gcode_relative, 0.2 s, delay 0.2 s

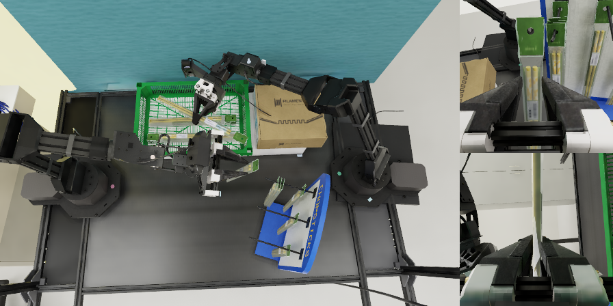R 128 83 233, -84 52 -13, 11 -8 -99, 3. L -41 -41 313, -9 -96 -27, -99 12 -11, 21. Camera -251 1 1032, 33 -1 -95, -4 -100 0

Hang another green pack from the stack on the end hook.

T1 G91 G1 X0.0 Y0.0 Z0.0 A0.0 B0.0 C0.0 S0.0
T2 G91 G1 X-5.3 Y3.1 Z-6.4 A-4.6 B3.1 C-4.6 S0.0
